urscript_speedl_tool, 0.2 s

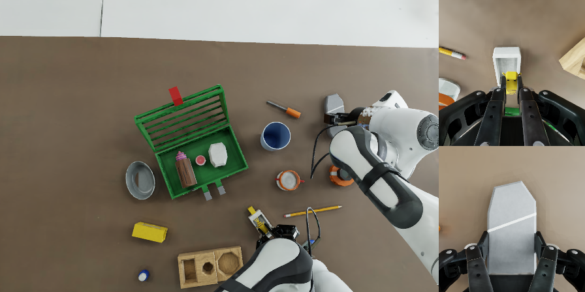R 385 856 230, -14 93 34, 99 12 6, 61. L 146 822 -111, -26 91 33, -81 -2 -59, 17. Camera 875, 2 99 15, 100 -2 0

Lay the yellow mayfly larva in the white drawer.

speedl(in_tool([0.000, 0.000, 0.000, 0.00, 0.00, 0.00]), a=5) # right
rq_move(197) # right
speedl(in_tool([0.000, 0.002, 0.000, 0.00, 0.00, 0.00]), a=5) # left
rq_move(255) # left
